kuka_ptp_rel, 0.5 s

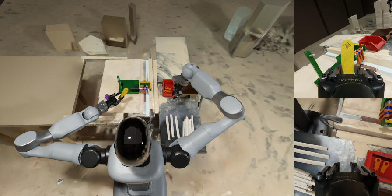R joints -112 -44 69 90 45 -11 -74, 467 -270 161, -5 21 -98, 98 18 -1, 29. L joints 135 6 -78 -130 -63 7 -7, 487 121 170, 72 -61 -33, -69 -65 -31, 34. Camera -161 -40 1215, 51 -2 -86, -2 -100 2

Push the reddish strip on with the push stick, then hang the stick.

R: GRIP(30.1)
L: PTP_REL {A1 10.34, A2 14.23, A3 -0.43, A4 -5.23, A5 -15.37, A6 -20.07, A7 -46.18}
L: GRIP(0.0)
